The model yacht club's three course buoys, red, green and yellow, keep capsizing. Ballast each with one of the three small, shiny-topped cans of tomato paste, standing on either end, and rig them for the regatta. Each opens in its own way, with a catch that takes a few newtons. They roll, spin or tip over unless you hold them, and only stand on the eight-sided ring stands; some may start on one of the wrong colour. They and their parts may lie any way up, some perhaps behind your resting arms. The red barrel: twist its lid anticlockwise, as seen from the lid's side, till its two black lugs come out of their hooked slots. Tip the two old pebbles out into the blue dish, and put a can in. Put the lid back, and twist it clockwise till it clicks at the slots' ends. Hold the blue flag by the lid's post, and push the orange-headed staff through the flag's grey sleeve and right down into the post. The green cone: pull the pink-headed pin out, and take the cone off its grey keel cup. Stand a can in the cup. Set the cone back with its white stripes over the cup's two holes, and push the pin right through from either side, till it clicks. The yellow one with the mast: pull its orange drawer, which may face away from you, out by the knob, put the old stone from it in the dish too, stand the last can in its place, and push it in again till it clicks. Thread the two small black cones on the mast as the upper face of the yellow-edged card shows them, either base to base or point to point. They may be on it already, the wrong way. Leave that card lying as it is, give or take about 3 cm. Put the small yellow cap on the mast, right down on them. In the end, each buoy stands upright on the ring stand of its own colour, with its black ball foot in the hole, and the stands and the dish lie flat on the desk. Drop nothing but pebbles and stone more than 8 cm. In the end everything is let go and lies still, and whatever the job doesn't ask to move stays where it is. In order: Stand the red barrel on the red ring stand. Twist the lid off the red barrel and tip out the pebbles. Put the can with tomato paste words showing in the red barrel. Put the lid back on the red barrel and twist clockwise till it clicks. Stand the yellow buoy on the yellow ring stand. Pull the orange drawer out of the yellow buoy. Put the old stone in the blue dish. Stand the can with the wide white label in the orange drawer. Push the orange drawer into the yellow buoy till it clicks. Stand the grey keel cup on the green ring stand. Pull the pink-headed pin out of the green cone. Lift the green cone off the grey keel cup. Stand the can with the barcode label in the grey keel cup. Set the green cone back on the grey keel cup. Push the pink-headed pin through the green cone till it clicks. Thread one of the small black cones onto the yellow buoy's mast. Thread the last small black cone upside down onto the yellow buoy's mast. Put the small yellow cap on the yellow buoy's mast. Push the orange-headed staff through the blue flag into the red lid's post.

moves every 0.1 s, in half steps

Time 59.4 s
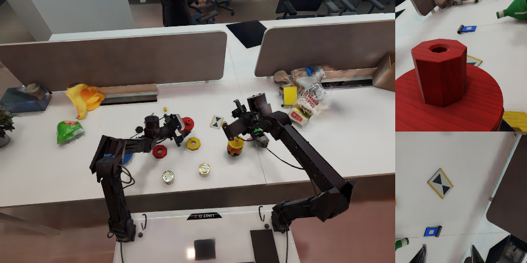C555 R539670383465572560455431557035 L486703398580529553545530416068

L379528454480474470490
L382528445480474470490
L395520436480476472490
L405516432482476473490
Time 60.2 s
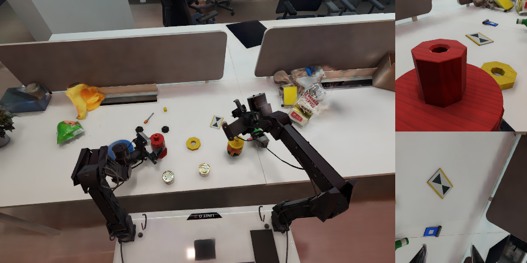C555 R539670383465572560455431557035 L456708380571520568569500428068

hold
L500506498
L500506498
L498506498
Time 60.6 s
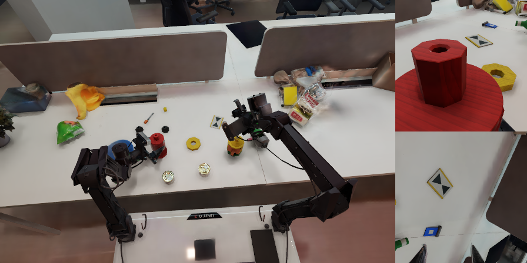C555 R539670383465572560455431557035 L457708380571519568569500428068

L498508498
L500506498
hold
hold
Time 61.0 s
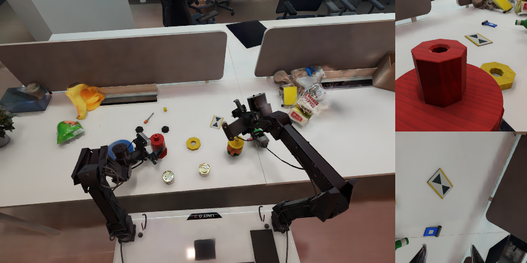C555 R539670383465572560455431557035 L457709379571519568569499428068

hold
L498514502
L498528502502500502490
L498532502
L500528502
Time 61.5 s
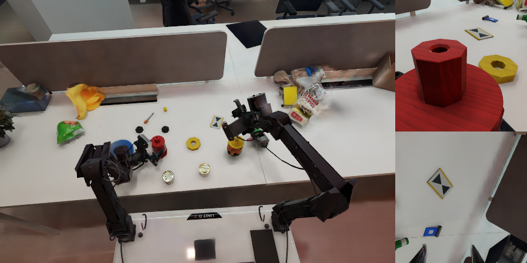C555 R539670383465572560455431557035 L457714379571520568569499428068

L500514502
hold
hold
hold
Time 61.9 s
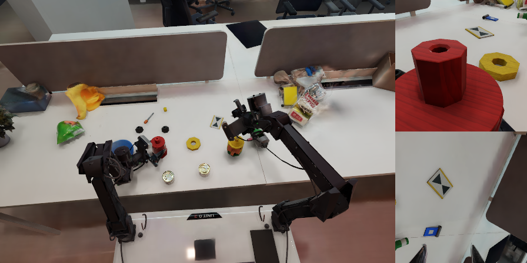C555 R539670383465572560455431557035 L457715380571519568569500428068

L500500500500500502521
L500500500500500502521
L498500500498500500518
L498506498
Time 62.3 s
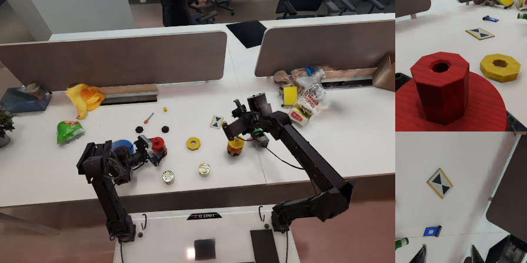C555 R539670383465572560455431557035 L456714380571519568569502428087

L500506498
L500506498
hold
hold
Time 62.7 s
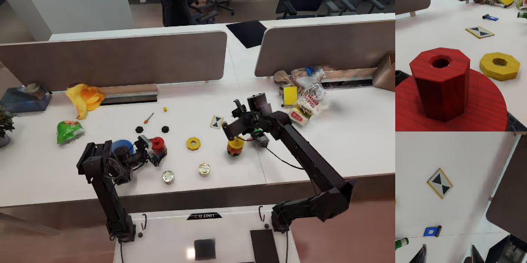C555 R539670383465572560455431557035 L456715380571520568569500428087

hold
hold
hold
R512486505498504500500 L481494480
R525474510498508500500 L463488463
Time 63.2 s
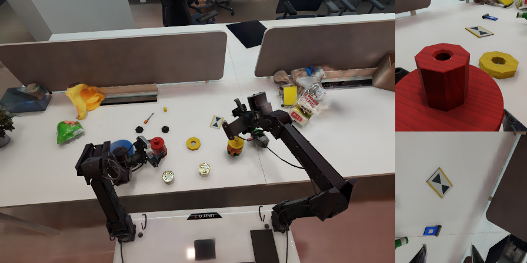C555 R540669383465572560455431557035 L455714379571520568569499428087

R537462515500510500500 L461456463
R543462515498512498500 L472430470
R535468511498510498500 L506400476500504502500
R528478506498508498500 L534390481496508502500
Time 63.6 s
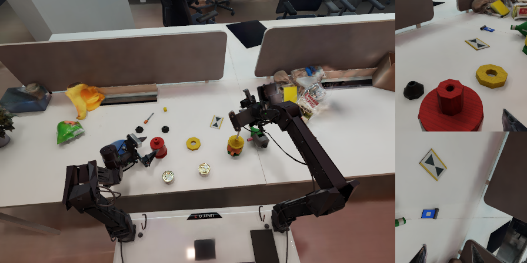C555 R548660387470572563460431560035 L451697373572518567568502427087

R516492501 L580418476494514502500
R506500500 L611458469490516501500
R502504500 L631490466488518501500
L632494474492516501500
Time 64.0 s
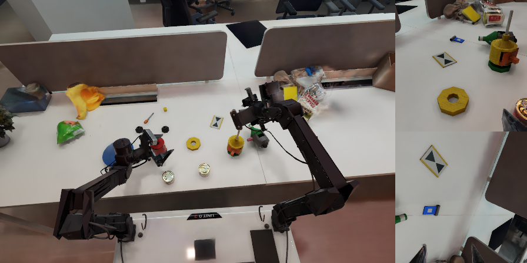C555 R549660387471572563461431561035 L473689366580521556557500418087

L635504493496514500500
L636510507500512500500
L634516525502508498460
L634516533504506496460
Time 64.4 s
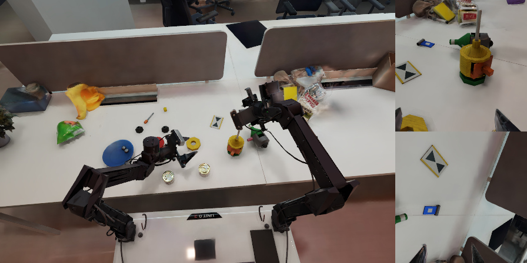C555 R549660387471572563460431561035 L500693366586523545547499412065

L634518537504506496465
L634516537506508496484
L628514534506508496494
L622516532504508496500
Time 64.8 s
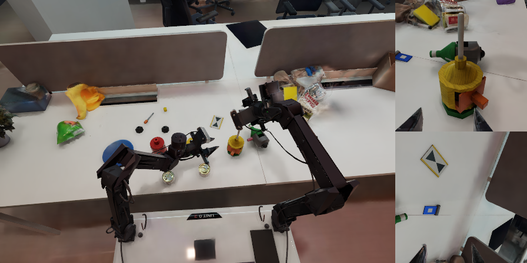C555 R549660387471572563460431561035 L525698372590522539540500408040

L592510525502504498500
L567506519502502498500
L533502513
L511502507
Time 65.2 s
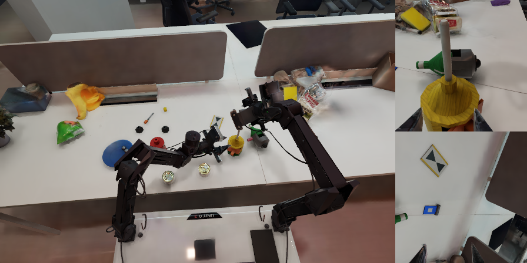C555 R549660387471572563460431561035 L536700374591521536537501407040

L502498506
L502496506
L502498506
L502498504
hold
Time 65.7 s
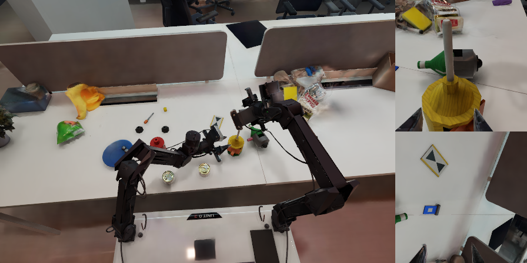C555 R549660387471572563460431561035 L536700374590521537538501407040

hold
hold
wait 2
L521504510
L543508517
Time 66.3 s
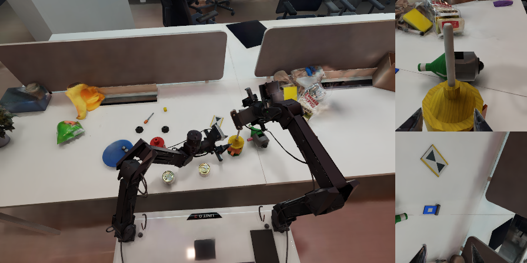C555 R549660387471572563460431561035 L538700375590520537538501408040

L551512518
L549514518
L537512515
L527510512
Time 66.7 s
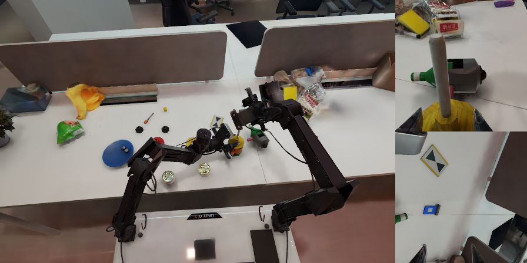C555 R549660387471572563460431561035 L548702379591520537538501407040

L514508505
L504506502
hold
hold
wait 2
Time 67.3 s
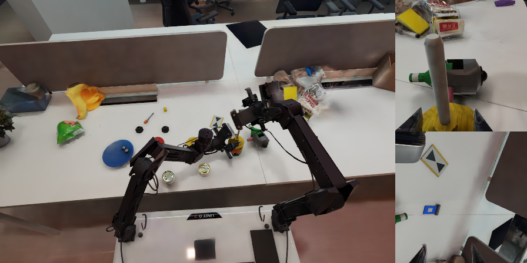C555 R549660387471572563460431561035 L549702380590521537538501408040

L500502500500500500460
L500500500500500500460
L500500500500500500475
L500500500500502500483
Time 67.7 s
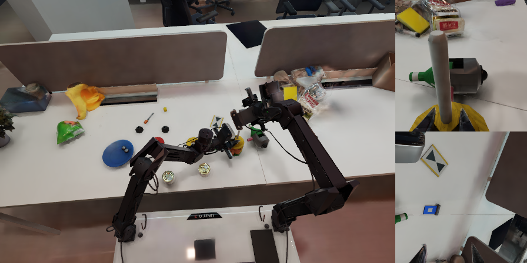C555 R549660387471572563460431561035 L549703380590521537538501408018

L500500500500502500483
L500498498500502498483
L500498498
L500498500
hold
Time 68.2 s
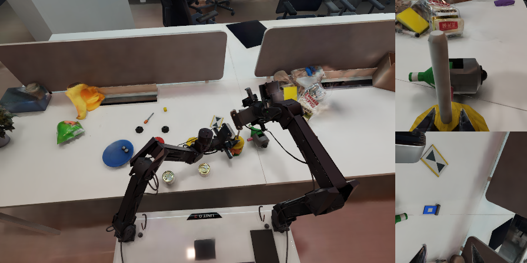C555 R549660387471572563460431561035 L549703380591521537538500407018

hold
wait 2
L500478498
L498456498
R498508478490490501540 L493446483512506499490
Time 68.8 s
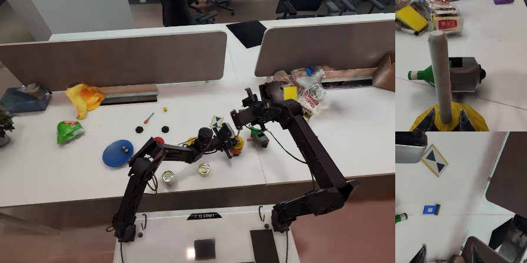C555 R549660386471573562460432561042 L548701379591522536537500407018

R495518458482480503540 L490436471527512494490
R492534425468466503540 L484440451545520491490
R491540405458456503521 L479446436559528491490
R489544389452450504509 L478442428569532487490
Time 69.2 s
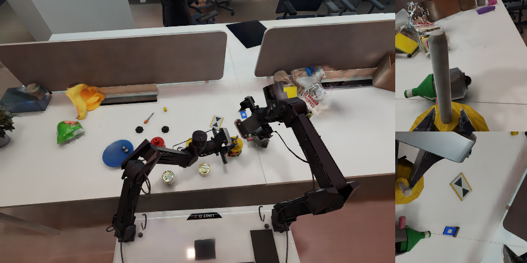C555 R548665374460583539448444565087 L545695369596512527524521405018

R487546383449446506500 L476436426573532486490
R478560398456454505500 L474434426576532484490
R470568419463462505500 L472438426575532486490
R467562455480478504500 L473444430569530487490
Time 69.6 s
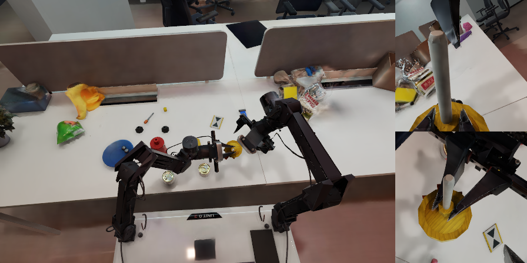C555 R545676358452588506433459562087 L540687356600498507507556418018

R472548480492490503500 L475450436563528487490
R480522494 L480458450551520488490
R490506497 L485468465539514491490
R496500496 L491478483523506494490
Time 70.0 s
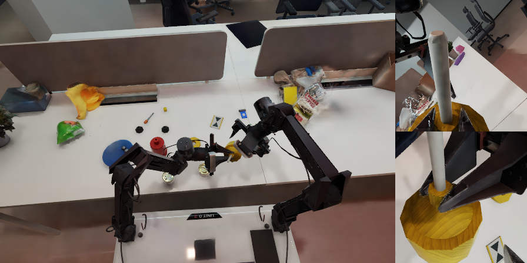C555 R542681357452587504431459560087 L537683347599493491500576435018

R496500494 L496484496512502497490
R499500492 L498488502506498496490
R499500492 L498488502504498498490
R498500494 L498488502504498498490
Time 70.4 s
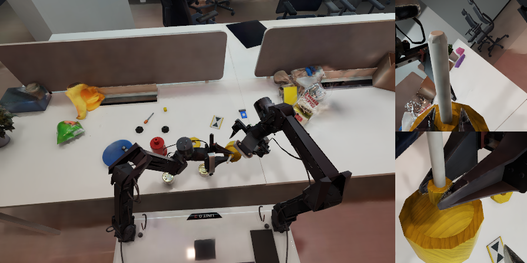C555 R542681357451587504431459560087 L537682346599492490500577437018

R498500496 L498488502
R498500496 L500492502
L500496502
hold
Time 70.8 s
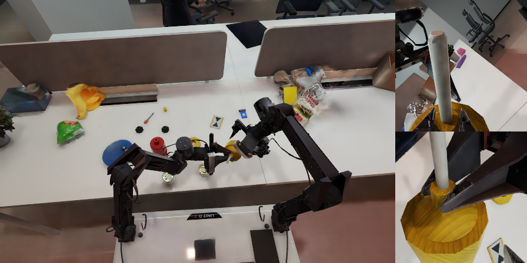C555 R542681356451587503432459560087 L537681346599492490500578438018

hold
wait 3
R492520499498502500500
R486540499
R480544502500504500500
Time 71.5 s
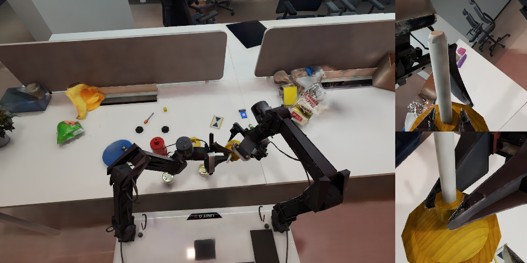C555 R540686355451587501432461562087 L536681346599492491500578438018

R479538508
R483528511
R487524511
R493514509
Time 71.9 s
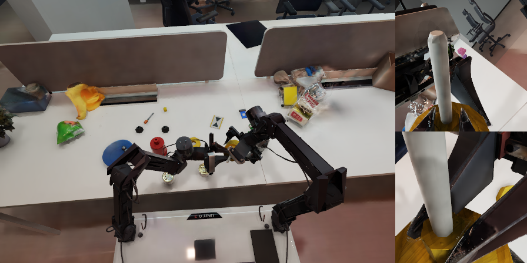C555 R537690355450587502433460562087 L536681346599492491500578438018

R499508508
R504504506
R504504506
R504502506502500498460
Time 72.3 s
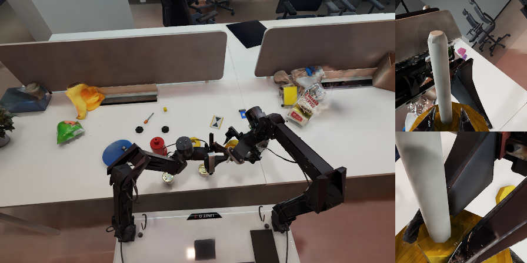C555 R537691356450587503433459562081 L537681346599492491500578438018

R504502506502500498460
R504502504500500498460
R504502504500500498460
R502502502500500498460
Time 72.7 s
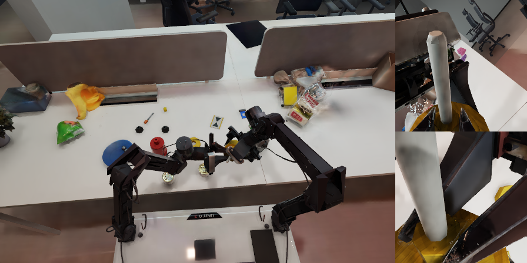C555 R536691356450586503433459562074 L536681346599492491500578438018

R502502500500500498460
R504502500
R504502502
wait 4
L500500500500500498521
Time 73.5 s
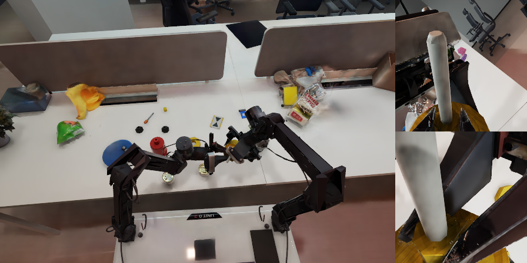C555 R536691356450587503433459562074 L536681347599492491501578438019

L500500500500500498521
L500500500502500500517
R490492497502498506490 L500512500
R488492497501498508490 L500514500496500504500
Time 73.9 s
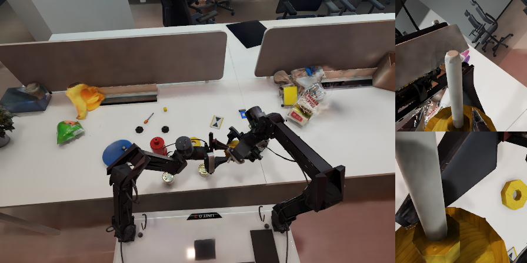C555 R538692356454589503432462563074 L536679347599491491502580440037

R488492497499498508490 L500510500
R492492499 L500508500
R496496500 L500508500
R498496502 L500508500
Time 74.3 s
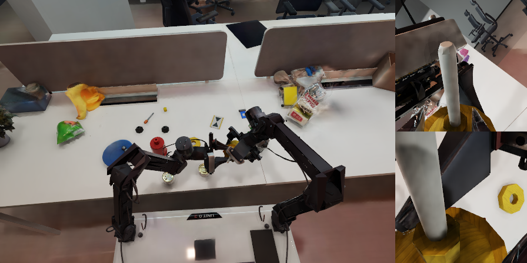C555 R537692356451587502433460562074 L536680347599491491502580440037

L476508502
L454508504
L441498509488498503500
L443486512480494504500
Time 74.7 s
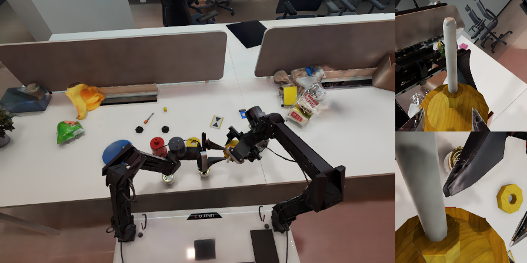C555 R537692356451587502433460562074 L528681349600493495502576435037

R498508502490506505490 L461490513461488509500
R496518504477512512490 L476502518445482514500
R490532503458518523490 L480532519436476517500
R488538503446524528490 L479560516432472517500
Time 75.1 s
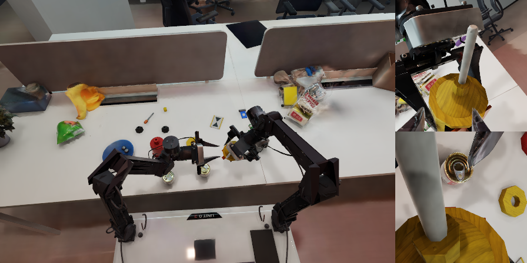C555 R536695358442581493442465573074 L523684351600501508506552415037

R484542501437526533490 L475578514432470517500
R482542499435528535490 L475578512434468517500
R482538497437526533490 L477568510441470515500
R484532499441524531490 L479566508445472514500
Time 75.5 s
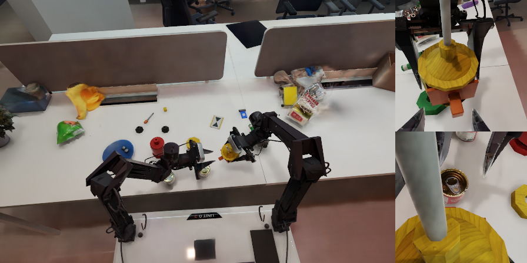C555 R534703359425563478461485591074 L518698354595519525522516404037

R486522499454520526490 L486550505459478509500
R488514495462516521490 L490536503469486506500
R491502493477508512490 L496516500484494503500
R494498494487504507490 L498508500492498501500
